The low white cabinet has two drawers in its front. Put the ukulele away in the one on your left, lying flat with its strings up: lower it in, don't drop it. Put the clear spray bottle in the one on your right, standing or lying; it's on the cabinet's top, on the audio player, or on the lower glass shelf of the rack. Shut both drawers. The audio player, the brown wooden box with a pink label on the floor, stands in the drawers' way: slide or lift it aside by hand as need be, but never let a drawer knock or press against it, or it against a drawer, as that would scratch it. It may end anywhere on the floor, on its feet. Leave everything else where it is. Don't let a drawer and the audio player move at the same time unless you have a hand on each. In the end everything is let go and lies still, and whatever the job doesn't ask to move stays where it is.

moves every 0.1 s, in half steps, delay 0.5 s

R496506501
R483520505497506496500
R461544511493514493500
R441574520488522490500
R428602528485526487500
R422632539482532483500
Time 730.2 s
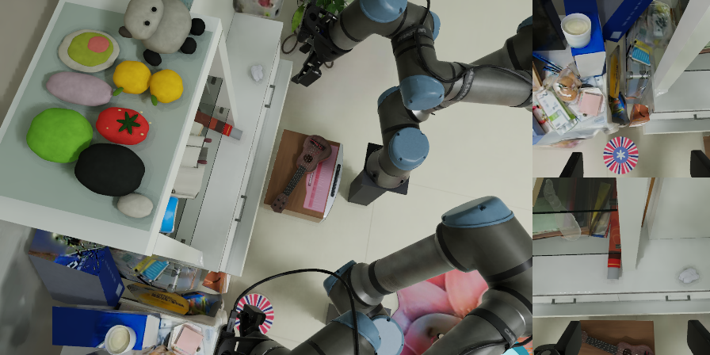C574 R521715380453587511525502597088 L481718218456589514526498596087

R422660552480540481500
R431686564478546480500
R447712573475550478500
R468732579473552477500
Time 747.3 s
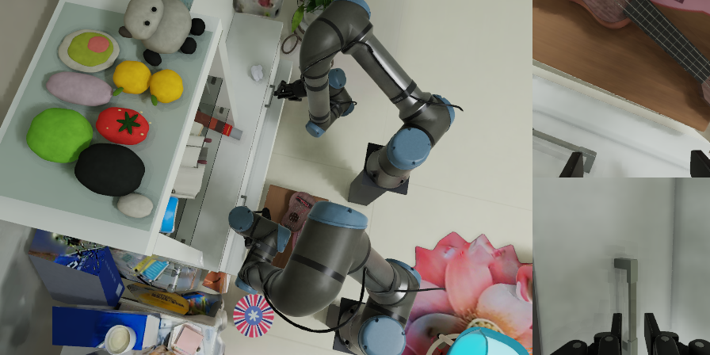C574 R513865440431570516568571483022 L486858295504600501511501401087

L505522507500508502500
L500506502
hold
hold
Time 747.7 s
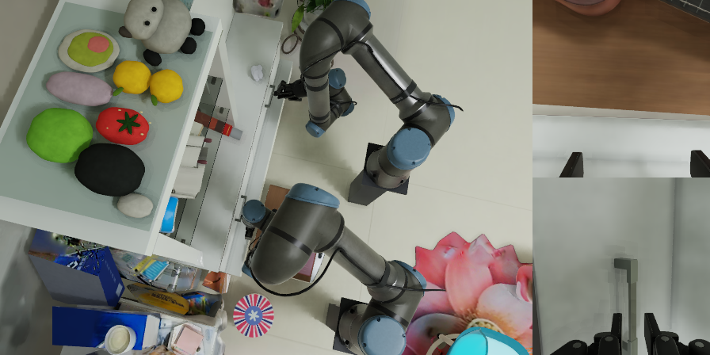C574 R513865440431570516568571483022 L488879304495600501479500402087

hold
hold
L500512500
L500524500
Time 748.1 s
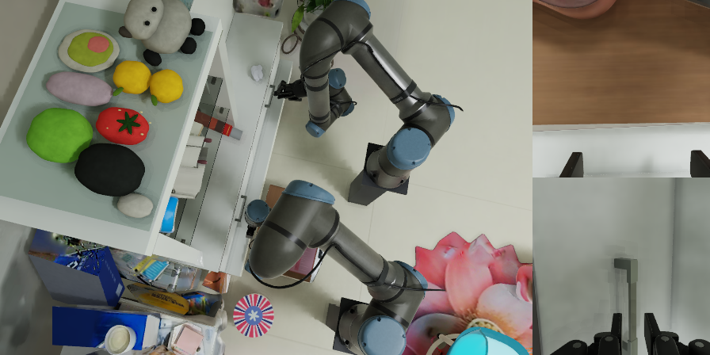C574 R513865440431570516568571483022 L489883305494600502473500404087

L500534500
L500534500
L500526500
L498524500
L498526500
L498532500
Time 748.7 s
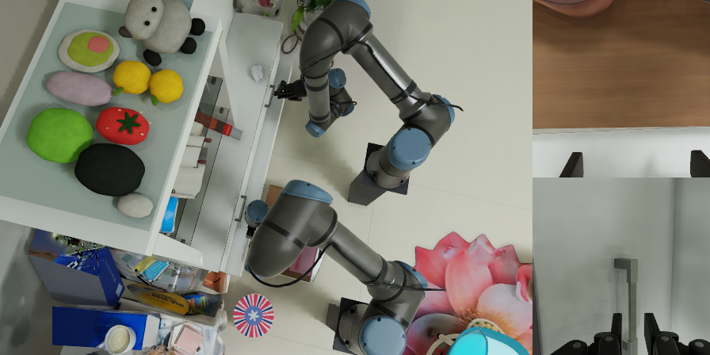C574 R513865440431570516568571483022 L489886305494600502473500404087

L500534500500498500500
L500526500
L508514498
L516502497
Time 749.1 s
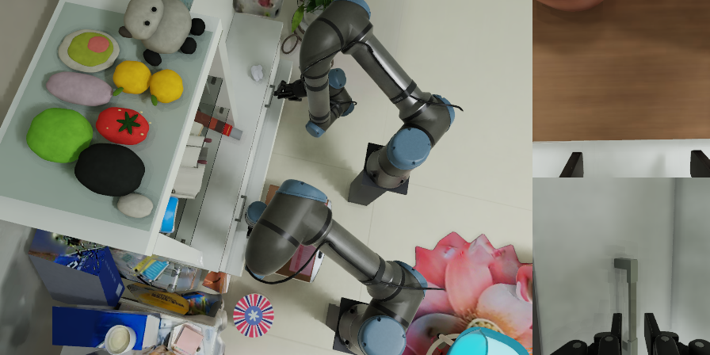C574 R513865440431570516568571483022 L489891305494600502473500404087

L519500494
L517500495
L521500494
L531500492
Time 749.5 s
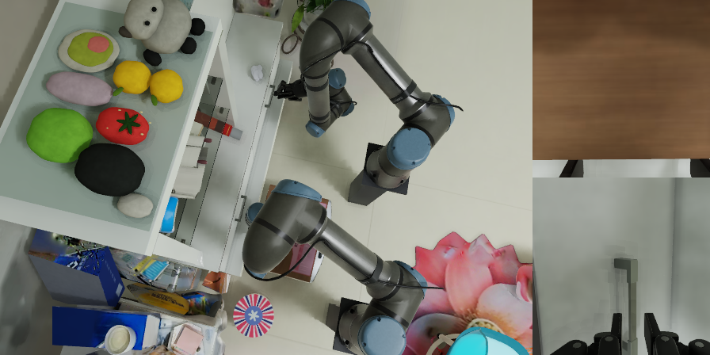C574 R513865440431570516568571483022 L489896305494600502474500403087

L539500490
L537502489
L537502489
L537502489
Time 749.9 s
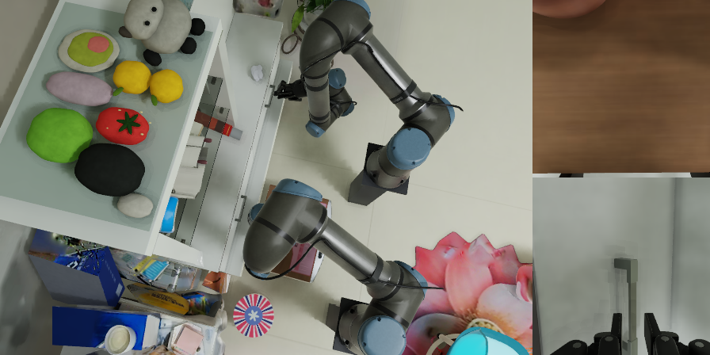C574 R513865440431570516568571483022 L491896305494600502474500403087

L539502490
L539502490
L527502493
L527502491
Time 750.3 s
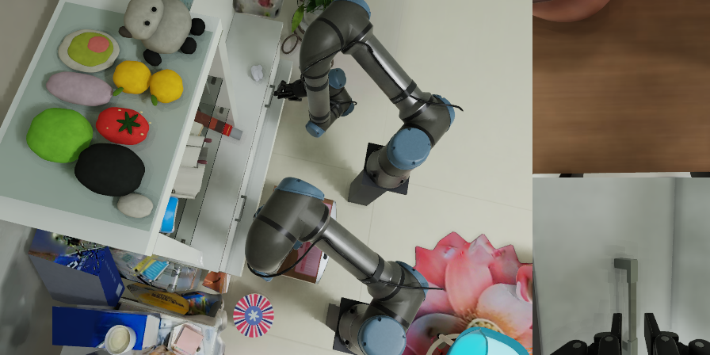C574 R513865440431570516568571483022 L497896303493600502474500403087

L527502491
L537502489
L539502489
L539500489
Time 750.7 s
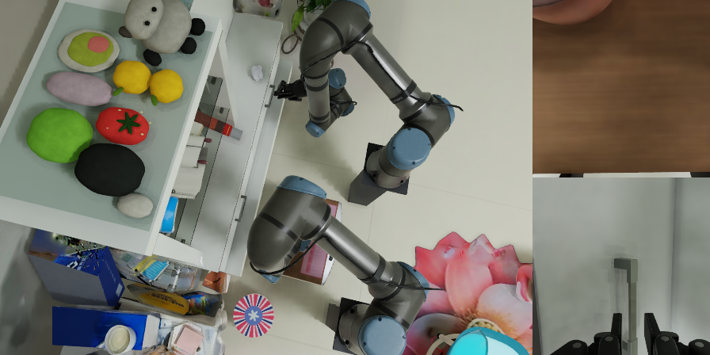C574 R513865440431570516568571483022 L502896302493600502474500403087

L539500489
L537502489
L537502489
L527502493
